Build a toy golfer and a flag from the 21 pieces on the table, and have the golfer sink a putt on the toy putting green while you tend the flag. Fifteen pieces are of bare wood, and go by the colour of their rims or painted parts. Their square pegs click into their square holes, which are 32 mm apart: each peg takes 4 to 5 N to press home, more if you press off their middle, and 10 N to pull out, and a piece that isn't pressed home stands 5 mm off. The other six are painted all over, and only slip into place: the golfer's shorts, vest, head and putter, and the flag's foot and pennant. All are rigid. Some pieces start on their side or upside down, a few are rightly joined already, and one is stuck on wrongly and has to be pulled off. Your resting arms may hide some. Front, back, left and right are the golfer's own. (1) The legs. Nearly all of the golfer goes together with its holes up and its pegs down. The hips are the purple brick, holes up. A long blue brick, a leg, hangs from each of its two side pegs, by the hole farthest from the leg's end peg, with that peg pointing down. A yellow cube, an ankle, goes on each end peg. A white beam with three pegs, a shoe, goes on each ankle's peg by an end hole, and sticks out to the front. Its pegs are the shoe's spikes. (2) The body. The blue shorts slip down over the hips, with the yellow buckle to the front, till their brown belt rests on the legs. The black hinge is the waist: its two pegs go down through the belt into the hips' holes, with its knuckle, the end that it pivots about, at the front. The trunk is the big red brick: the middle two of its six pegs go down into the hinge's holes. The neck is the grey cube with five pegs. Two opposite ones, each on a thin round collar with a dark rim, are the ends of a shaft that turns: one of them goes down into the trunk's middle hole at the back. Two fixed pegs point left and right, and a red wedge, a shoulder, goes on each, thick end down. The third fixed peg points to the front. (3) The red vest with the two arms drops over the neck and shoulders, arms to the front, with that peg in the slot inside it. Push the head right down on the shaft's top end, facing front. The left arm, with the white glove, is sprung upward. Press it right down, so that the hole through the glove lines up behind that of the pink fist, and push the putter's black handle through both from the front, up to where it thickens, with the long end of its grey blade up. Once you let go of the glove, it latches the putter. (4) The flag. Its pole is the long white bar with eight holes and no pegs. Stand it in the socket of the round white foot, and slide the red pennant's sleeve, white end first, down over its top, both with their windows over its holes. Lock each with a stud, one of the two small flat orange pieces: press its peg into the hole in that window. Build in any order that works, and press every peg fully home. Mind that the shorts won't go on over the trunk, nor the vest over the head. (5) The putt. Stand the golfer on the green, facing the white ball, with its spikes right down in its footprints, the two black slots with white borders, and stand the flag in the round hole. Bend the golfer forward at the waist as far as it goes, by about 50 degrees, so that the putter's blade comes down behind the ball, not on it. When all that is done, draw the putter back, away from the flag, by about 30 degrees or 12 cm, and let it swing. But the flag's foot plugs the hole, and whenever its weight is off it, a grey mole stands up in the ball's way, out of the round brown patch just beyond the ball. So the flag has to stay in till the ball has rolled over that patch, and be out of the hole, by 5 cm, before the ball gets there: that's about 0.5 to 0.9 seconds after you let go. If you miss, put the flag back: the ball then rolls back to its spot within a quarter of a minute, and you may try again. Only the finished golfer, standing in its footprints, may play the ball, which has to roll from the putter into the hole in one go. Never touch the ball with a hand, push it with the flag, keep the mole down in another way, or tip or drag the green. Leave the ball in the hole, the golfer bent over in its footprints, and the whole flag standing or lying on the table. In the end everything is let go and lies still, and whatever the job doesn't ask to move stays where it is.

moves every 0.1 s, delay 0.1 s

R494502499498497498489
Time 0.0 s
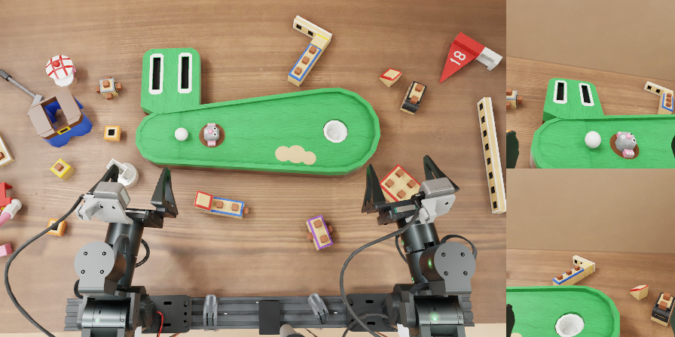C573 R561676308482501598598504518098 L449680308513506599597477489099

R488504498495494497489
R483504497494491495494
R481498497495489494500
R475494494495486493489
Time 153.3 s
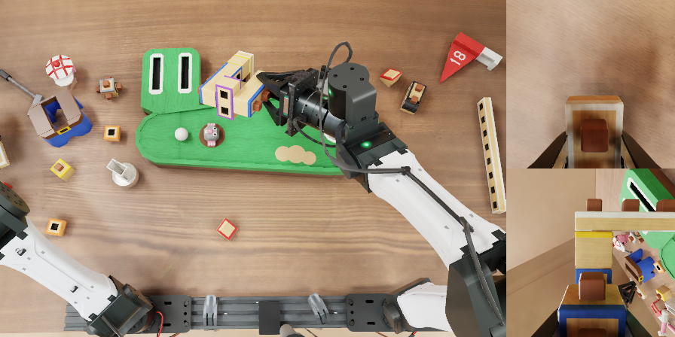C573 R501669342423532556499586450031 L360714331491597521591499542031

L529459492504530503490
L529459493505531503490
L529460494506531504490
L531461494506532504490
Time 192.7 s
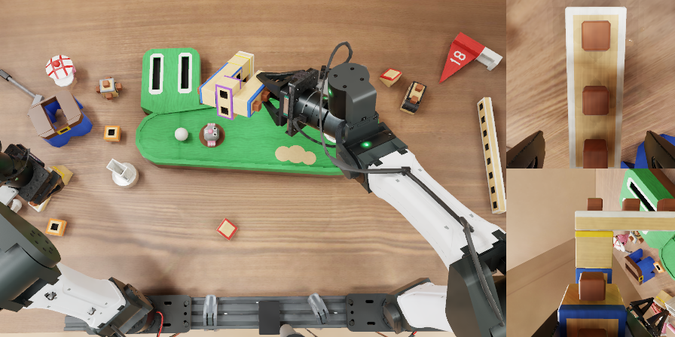C573 R501669342423532556499586450031 L394715311512598515420501560065

L500509500
L500509500
L500508500
L500507499
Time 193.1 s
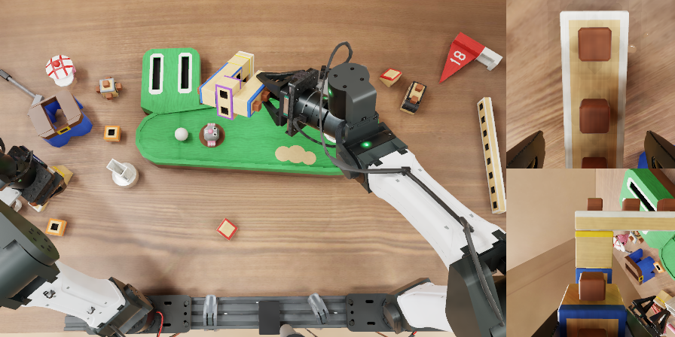C573 R501669342423532556499586450031 L394718311512598515420500560065

L500504499
L499502499
hold
hold
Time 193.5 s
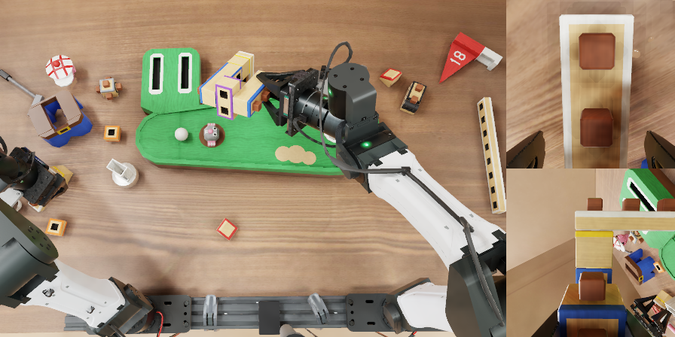C573 R501669342423532556499586450031 L394719311512598515420501560065

L499501500500500500460
L499501500500500500460
L499500500500500500476
L499500500500500500488
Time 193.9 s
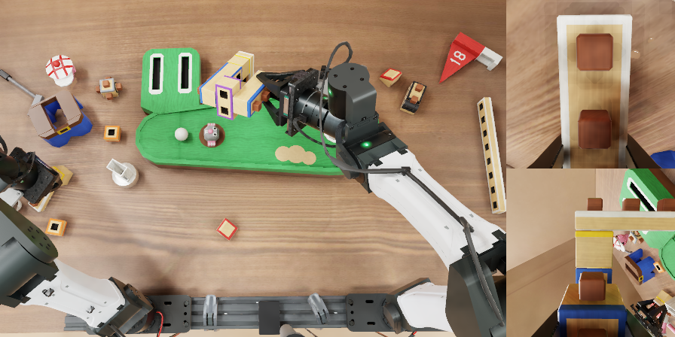C573 R501669342423532556499586450031 L394719311512598515420501560031

L499500500500500500489
L499500500500500500489
R500506499504498498490 L498485502502501502490
R501511498508497496490 L497470505503502503490
R501516497509497494490 L494461508505502505490
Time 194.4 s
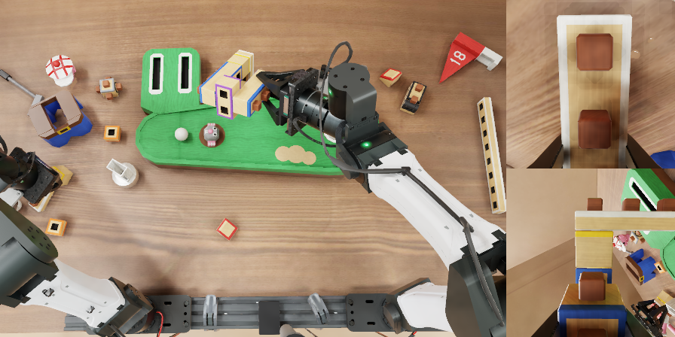C573 R501668342423529557499589454031 L395719310514598513420503560031

R500519497511496493490 L497452513508506508490
R500514499514495493490 L503447513509510509490
R500513501516495492490 L517451509509516509490
R499517501516494491490 L524456507509520510490
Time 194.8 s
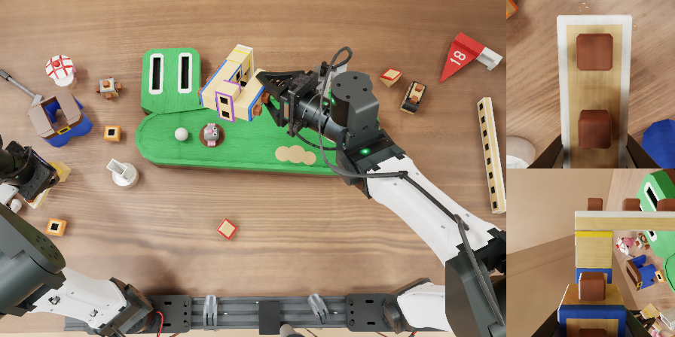C573 R501668342422522558505595470031 L398708312511598516424498565031

R499520500510495493490 L519468504507516508490
R500520500510496493490 L521470501506516507490
R501518501512496493490 L523469501506518508490
R502517502510497493490 L520471502506516507490
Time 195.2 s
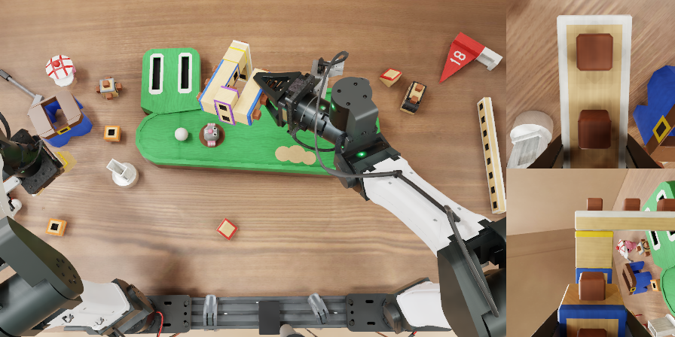C573 R500669342420516558510599486031 L405700314507598520437489577031

R503518502508498493490 L515469504507515508490
R503518502507498494490 L512470504507513508490
R502517502507498495490 L512467507508514508490
R502518502507498495490 L511462509509514509490
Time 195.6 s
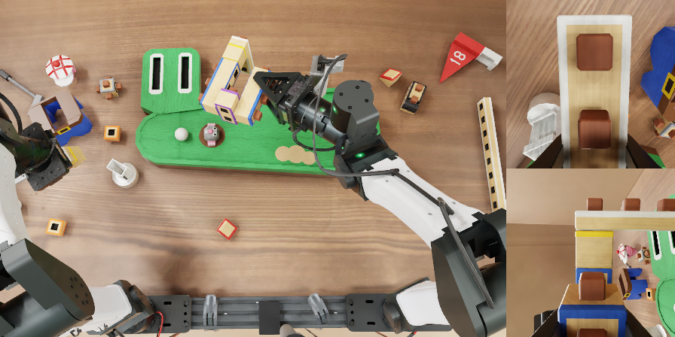C573 R500669343420513558513599496031 L410695314505597523447483583031

R502518502510497494490 L516457510510517510490
R501519501512497493490 L521452510511520512490
R501519501509497493490 L517457508511517510490
R501520500510497493490 L517457507511517510490
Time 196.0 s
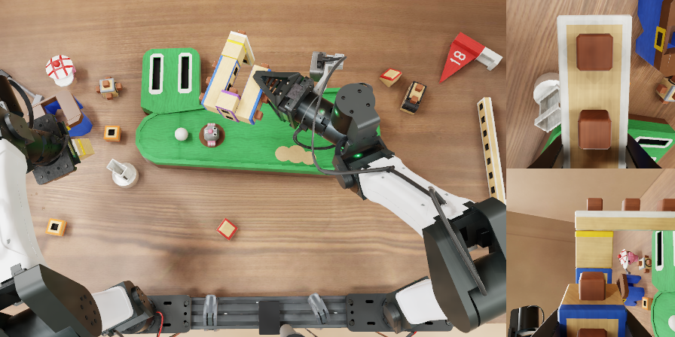C573 R500670344419508557517598511031 L418685316503596528465475590031

R501518501512497493490 L520457506510519510490
R501518501509497493490 L517461506509516509490
R501520501509497492490 L517457507511517510490
R501518501512497493490 L520455506511519511490
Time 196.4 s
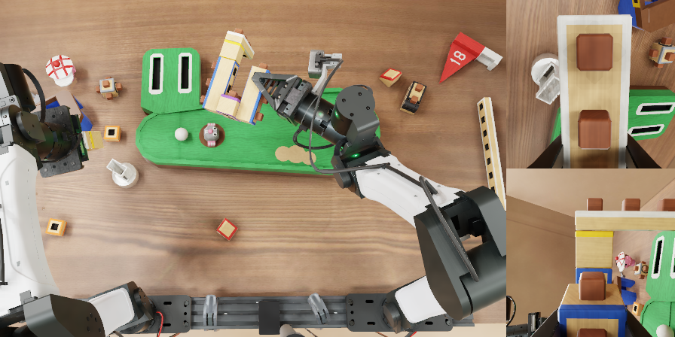C573 R500670344417504556520595524031 L423678318502595532479469593031

R501517501510497494490 L518460505510517509490
R501519501510497493490 L518457505511517510490
R500517501513497493490 L520456504511519510490
R501515501511498494490 L517460504510516509490
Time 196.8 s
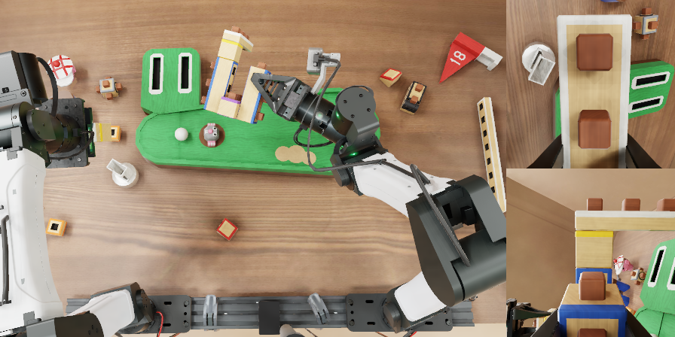C573 R499670345415497553523588541031 L431669320502593537500463593031

R500514503512498494490 L518457503511517510490
R500510505514497494490 L521455503511519510490
R500510505511498494490 L518460503510516509490
R500510505513497494490 L519461505510518509490
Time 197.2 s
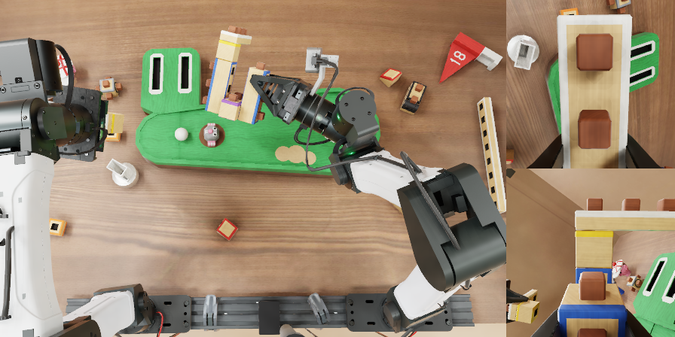C573 R499672345414495550526581552031 L438660322503590543519457588031

R499506505517497494490 L522463507508520510490
R499508506518497493490 L526458508509522511490
R499509506518497493490 L526457508510523511490
R500507505514497495490 L518465504509517509490
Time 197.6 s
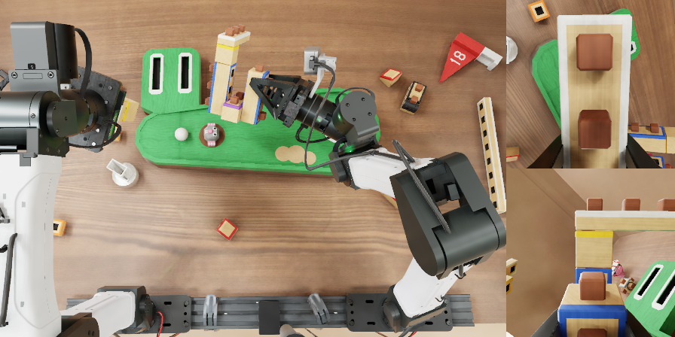C573 R499673346411491546527570566031 L447651324505588547540455580031

R500507505514497495490 L517463504510517509490
R500508505515497494490 L520461503509519510490
R500507505513498495490 L517465504509517508490
R500508505514498495490 L518464504510517509490
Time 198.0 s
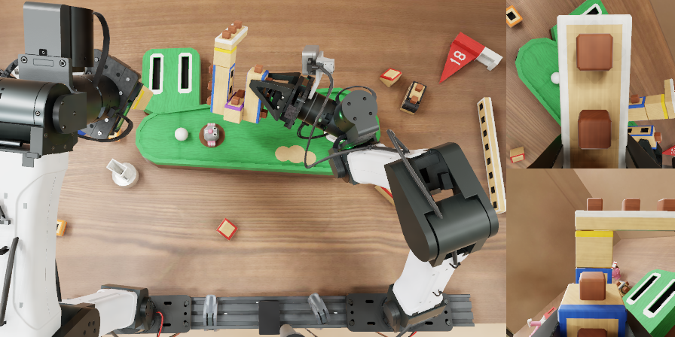C573 R499674346409489541527558577031 L454641326508585553556453568031

R499508505516498495490 L520462502509519510490
R500508506513498495490 L518466502509516508490
R500510506514498494490 L519467504510518508490
R501508506517498494490 L522466503509520510490
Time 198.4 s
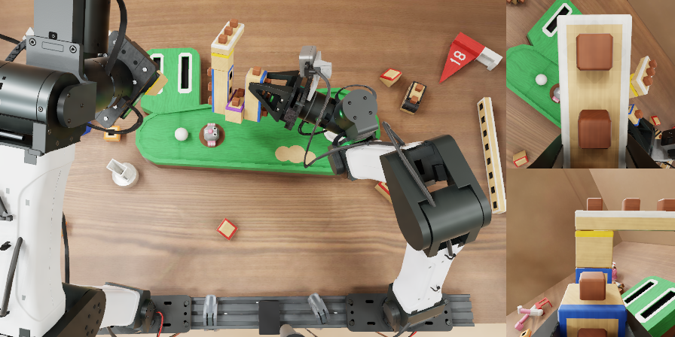C573 R499675346407487535526546585031 L461633328511582556570454555031

R500509506519497494490 L528474509510523511490
R500511506519497493490 L530486514510524512490
R500511505517497494490 L525503512507521511490
R501510505515498495490 L520511510504518510490
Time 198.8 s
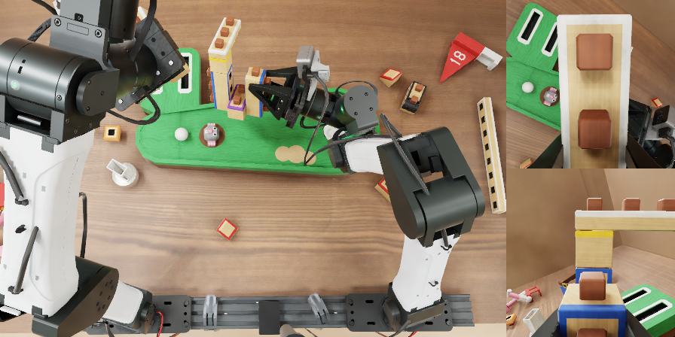C573 R498676347405486529524527593031 L471630332517580558584458534031

R501509505512498496490 L515519506501516510490
R501509505511499496490 L515520505501515509490
R501509505512499496490 L518522507501517509490
R501509506513499496490 L521523508502518509490
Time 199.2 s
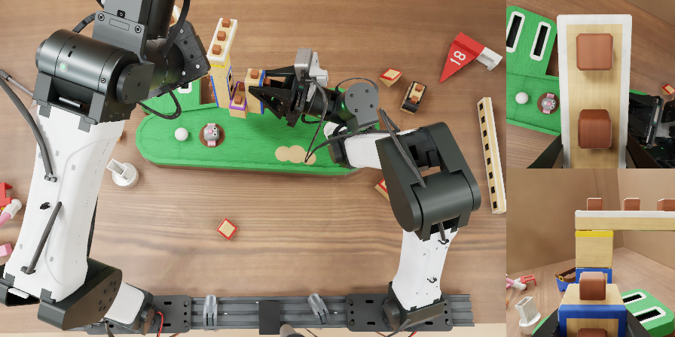C573 R498676347404485524522516596031 L477638336518582554590465524031

R501510507513499496490 L522522509502518509490
R501511507513499496490 L523526510501519510490
R501511506514498495490 L524527511501520510490
R501511506513499495490 L523527511501519509490
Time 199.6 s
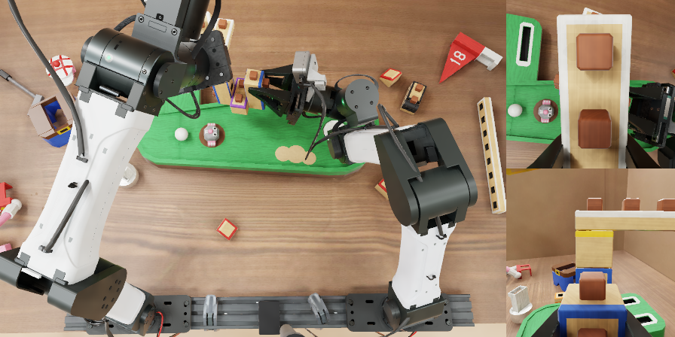C573 R498677347403486519519501598031 L484647340520583551596472508031

R501510506512499496490 L522524510501518509490
R501511506509499496490 L520520508501517508490
R501513506507500496490 L518515507501515506490
R501512506506500497490 L514512506501513505490
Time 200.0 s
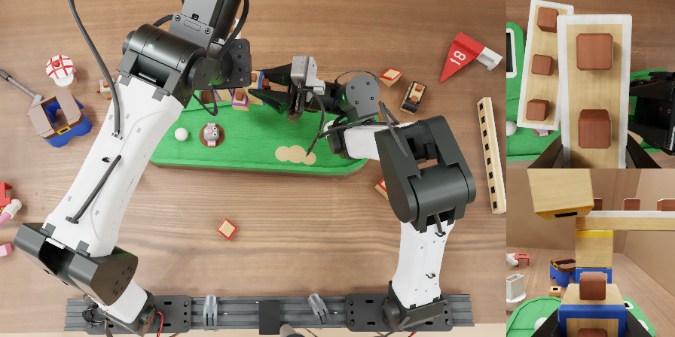C573 R498677347402487515516488598031 L491657343520586547598480493031

R501511507505500498490 L512509505502511504490
R501510508503501498490 L510504503502509503490
R501507505504501498490 L507499500502507502490
R500504503505501498490 L504496500502505501490
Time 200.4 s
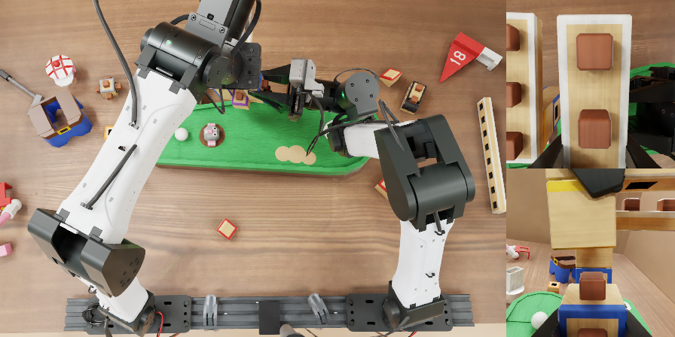C573 R497678347401488512514481597031 L494661345521587545598485485031

R499502502506500498490 L502493500502504500490
R498500500504500498490 L502492500503503500490
R497498498 L502492500503503499490
R497496497501501499490 L502491500503503499490
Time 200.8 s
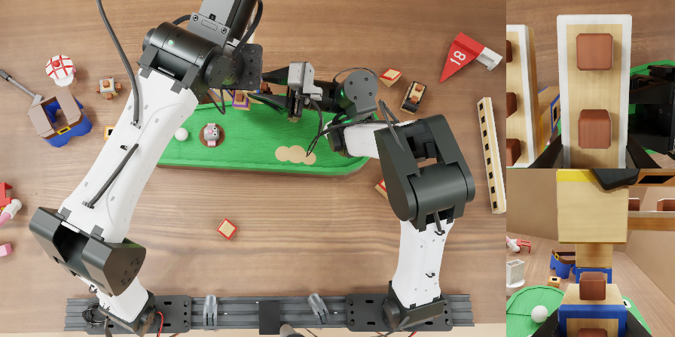C573 R497679347401490511513477597031 L494661345521587545598485484031

R499494498 L501491500502503499490
R499493498 L501492499502503500490
R500494498 L501492499502503499490
R499497498 L501492499502503499490
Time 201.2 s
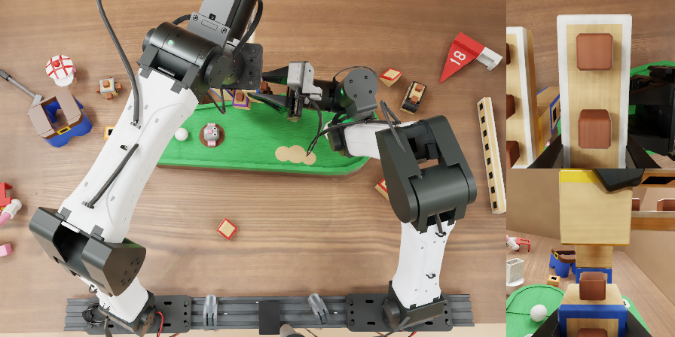C573 R497679347401491511513476596031 L494661345521587546598485484031

R499497498 L501492499502503499490
R499497498 L501492499502502499490
R499497498 L501492499502502499490
R499497498 L501492499502502499490
R499497498 L501492499502502499490
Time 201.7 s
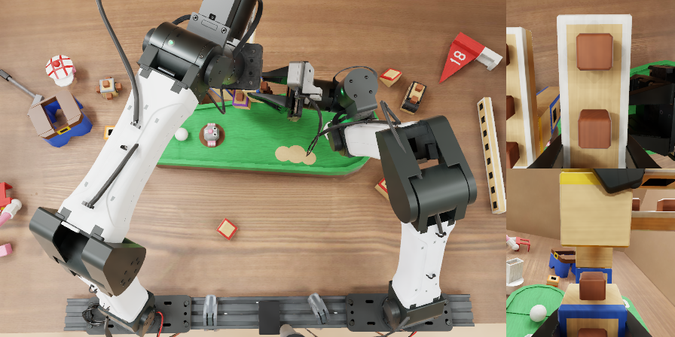C573 R497679347401491511513476596031 L494661345521587546598485483031

R499497499 L501492499502502499490
L501492499
L501492499
L501492499
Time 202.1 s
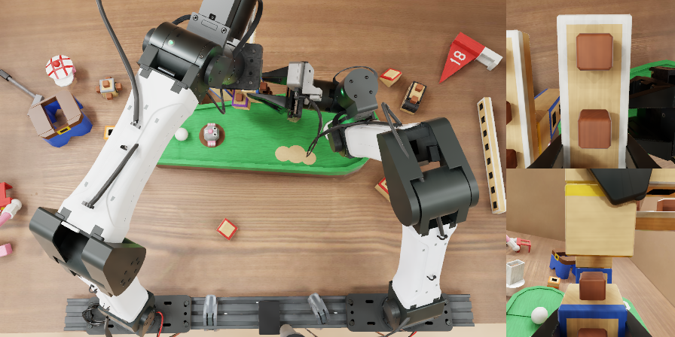C573 R497678346401491511513476596031 L494661345521587546597486483031

L501492500
L501492500
L500492500
L500492500
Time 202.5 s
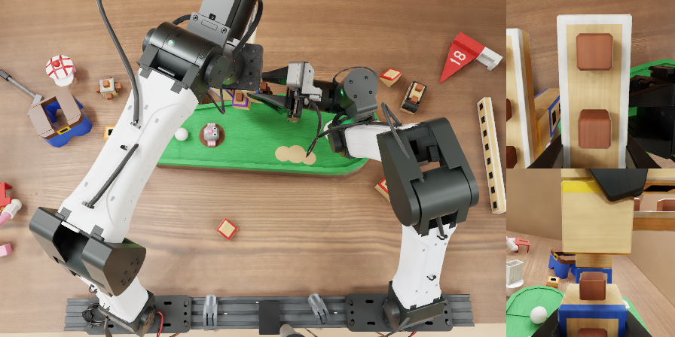C573 R497678346401491512514477596031 L494661345521587546597486482031

L500492500
L500492500
L500492500
L500493500
L500494499
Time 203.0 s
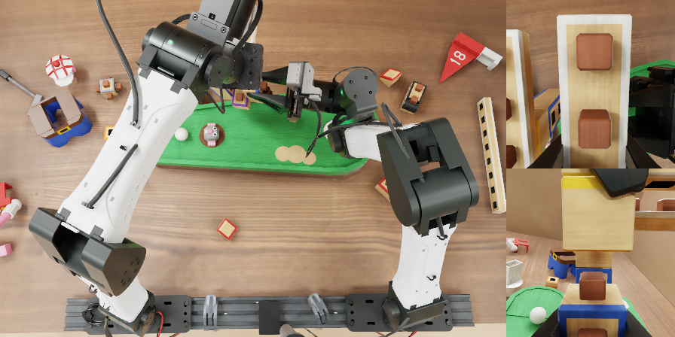C573 R497678346401491512514477596031 L495660346522586546597486482031

L500496499
L499496499
L499496499
R499498500 L499496499
R497495501500501500490 L500496499
R496493501500502500490 L500496499
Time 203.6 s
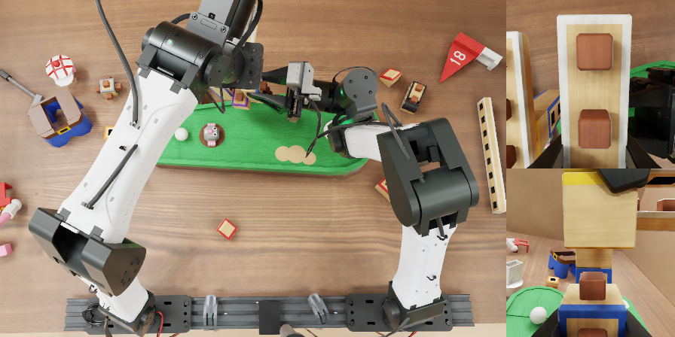C573 R497678346401491512514478596031 L495660346522586546597485482031

R496492502 L499496499
R498494502 L499496499
R500498502 L499496499
R500499502 L500496499
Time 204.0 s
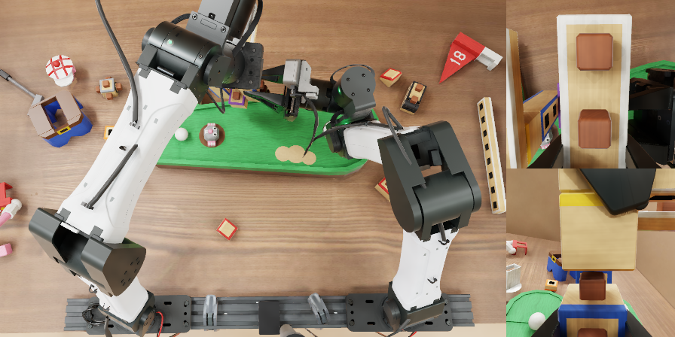C573 R496676346401491513515477596031 L495660346522586546597485482031

L500496499
L500496499
L499496499
L499497499
L499497499
hold
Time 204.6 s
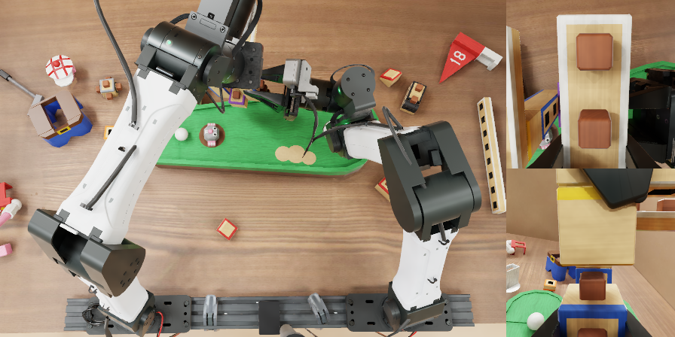C573 R496676347401491514515477596031 L495659345522586547597485482031

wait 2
R500495500500501499490
R500490499
R500487498
R499488498
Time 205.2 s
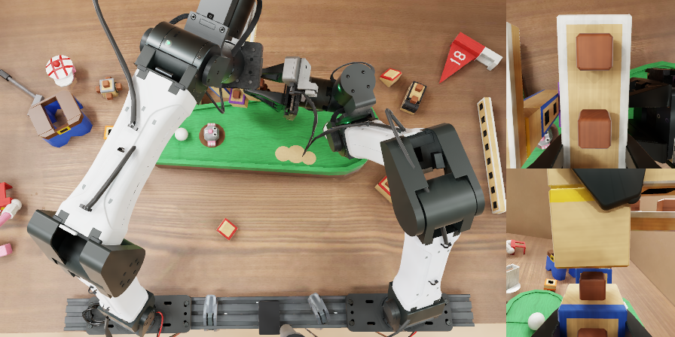C573 R496675347401492515516478596031 L495659345522586547597485481031

R499496499
hold
hold
hold
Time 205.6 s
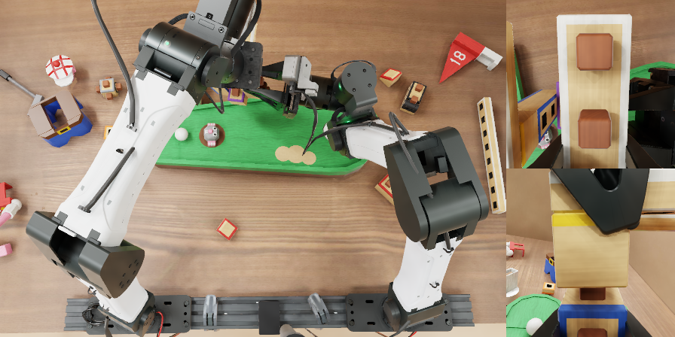C573 R495673346401492515516477596031 L495659345522585547597485481031

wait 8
R500499499500499499490
R500498498501498500490
R500497498502497500490
R500498497503496501490
R499498497503496500490
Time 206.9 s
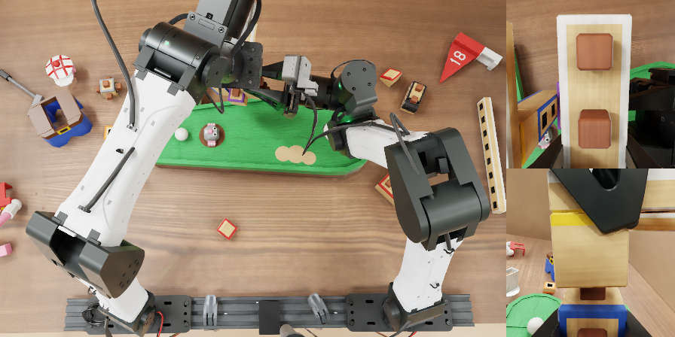C573 R495672346401492514516477596031 L495659345522585547597485481031

R499499498502496500490
R499500499501497500490
R499500499500497500490
R500500500
R500499500
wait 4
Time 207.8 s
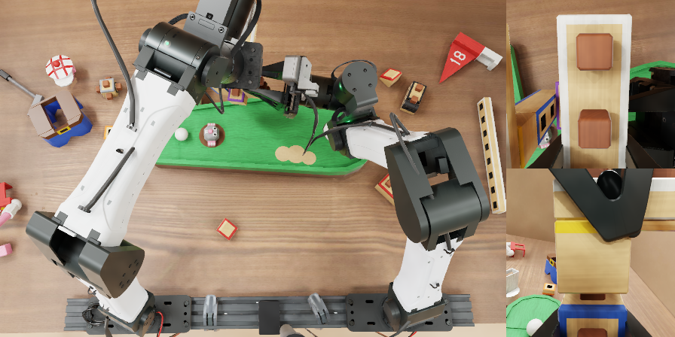C573 R495672346401492513515476596031 L495659345523586547597485481031

hold
hold
hold
R499502501
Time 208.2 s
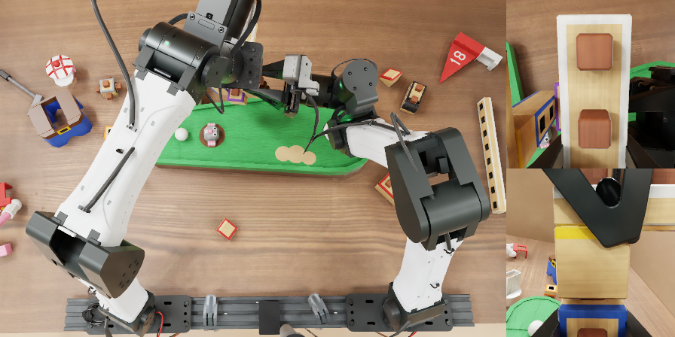C573 R495671346401492512514476596031 L495659345523585547597485481031

R499502501
R500502501
R500502501
R500502501
R499499501501501500490 L500504500
R499496500502501501490 L500506500499500501490
R498494499 L500509500498500501490
R498491499503500501490 L500511500497500502490
R497488498504500501490 L500514500497500502490
R497485497505500501490 L501516500496500502490
R496483497505500502490 L501518500495500503490
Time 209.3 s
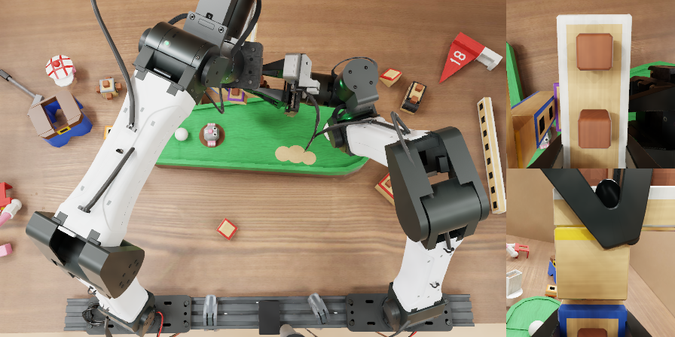C573 R495671346401491511513476596031 L495658345523585547597484481031

R497483497506500502490 L501519499495500502490
R496480496506500502490 L501521499495500503490
R496478495507499502490 L501523499494501503490
R495475494508499502490 L501526499493501503490
R495472494508499503490 L501528499492501504490
R495470493509499503490 L502530498492501504490
R494467492510499503490 L502532498491501504490
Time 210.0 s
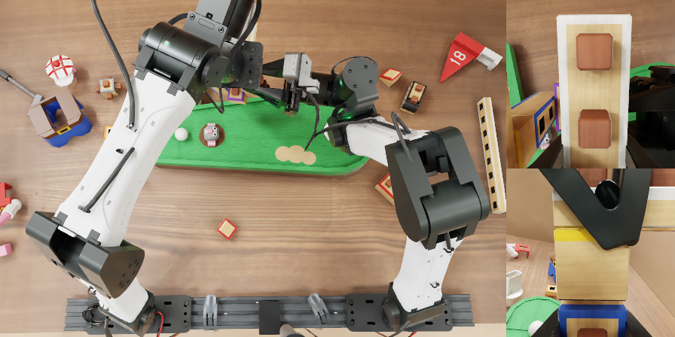C573 R495671346401492511513476596031 L495658345523585547597485481031

R494464491511498503490 L502535498490501504490
R494464491511498503490 L502535498490501504490
R494461490512498504490 L502538497490501505490
R494458489513498504490 L502540497489501505490
R493456488513498504490 L503542497488502505490
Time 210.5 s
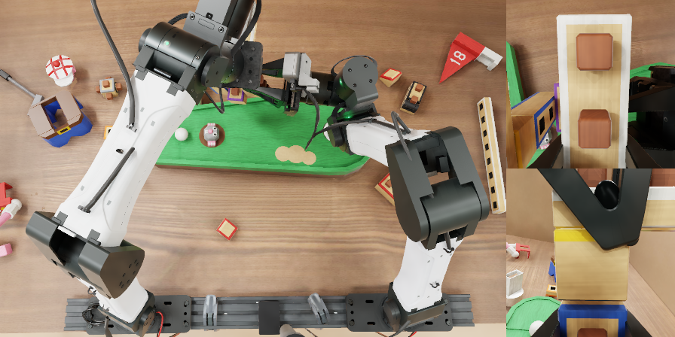C573 R495671346401492511512476596031 L495658345522585547597485482031

R493453488514498504490 L503544496488502505490
R493450487515498505490 L503546496487502506490
R492447486516498505490 L503548495487502506490
R492444485517498505490 L503549495486502506490
R492443484517498506490 L503549495486502506490
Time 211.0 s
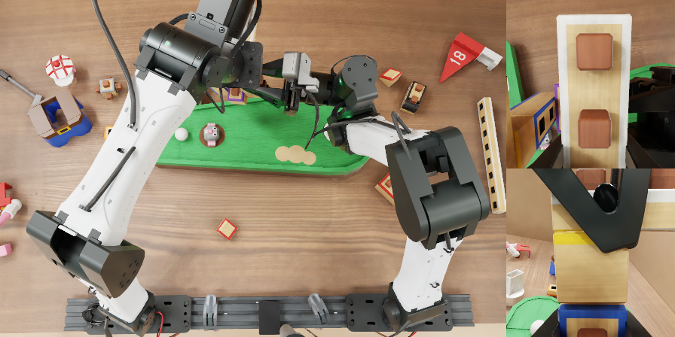C573 R495672346401493511512478597031 L495659346522585547597485482031

R492442484518498506490 L503548495486502506490
R493442484518498506490 L503548495486502506490
R493442484518498506490 L503548495486503506490
R493443485517498506490 L503547495487503506490
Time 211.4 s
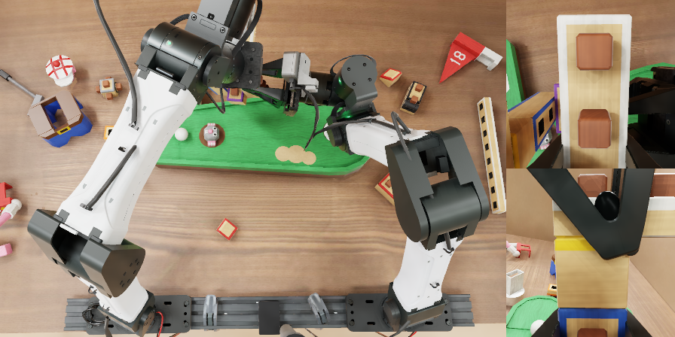C573 R495671346401493511512477597031 L495660346522586547597485483032

R493443485517498506490 L503547495487503506490
R493443485517498506490 L503547494487503506490
R493443485517498506490 L503547494487503506490
R493443485517498506490 L503547494487503506490
R493444485516498506490 L503547494486503506490
R500500500500500500490 L500500500500500500490
R500500500 L500500500
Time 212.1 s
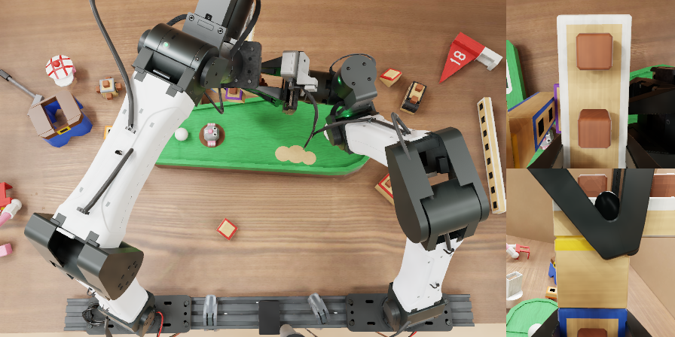C573 R494670346401492510512475596031 L494658346521585548597485483032

R500498499 L501503500
R500500498 L501505499
R500502497 L502507498
R500502497 L502507498
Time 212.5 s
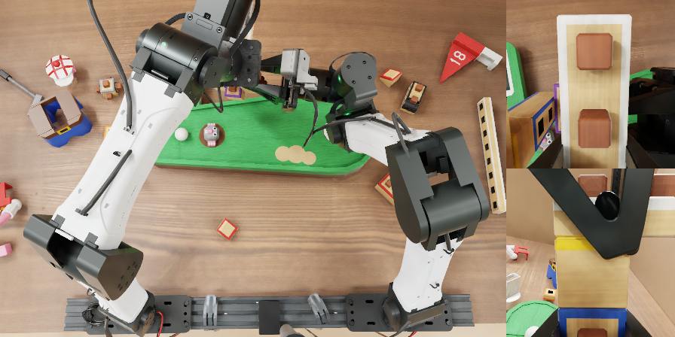C573 R494669347401491510512474596031 L494657346521584549597485483032

R500502497500500500525 L502507498
R500502497500500500525 L502507498
R501505499498500499516 L502507499
R505521505492502497500 L502506499
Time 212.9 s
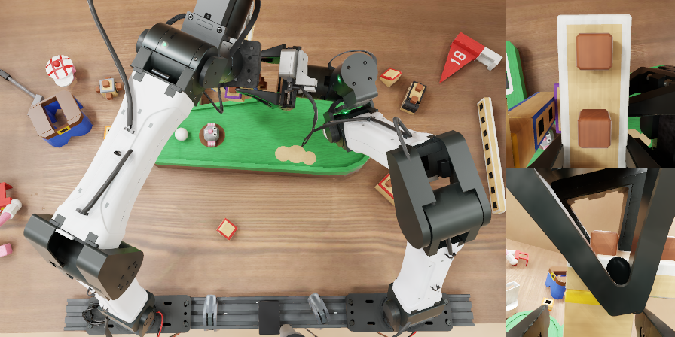C573 R492661344401487506510465593055 L494658346521585548597485483032

R506531508489503497500 L502505499
R506531508489503497500 L502505499
R521535506488503496500 L501504499
R535538505486504496500 L501505499
R536539503486504496500 L501505499
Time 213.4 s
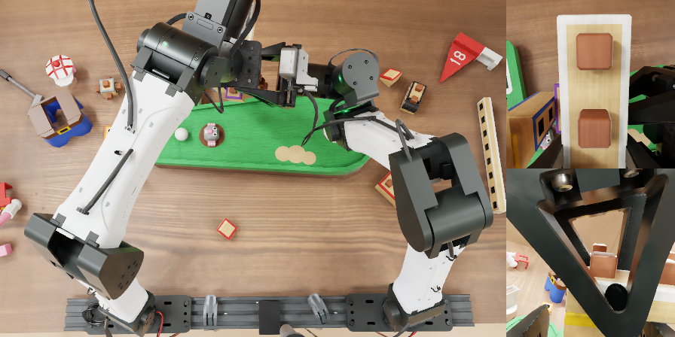C573 R493661343401487505510465593055 L494658345522585548597485483032

R539534501480505495500 L501504499
R538528497475504495500 L501504499
R534522494474504496507 L501502498503502501490
R530520494474504496507 L501500498508504501490
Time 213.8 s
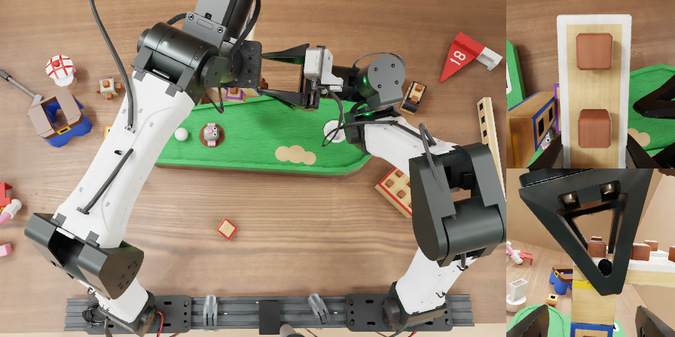C573 R503659342401490508511470595056 L494658346522585548597485483032

R524523494473504496500 L500496495512506502490
R523524494474504497500 L497484491515507503490
R525522493470505497506 L496481489519509504490
R527521491465506497506 L496488490522511506490
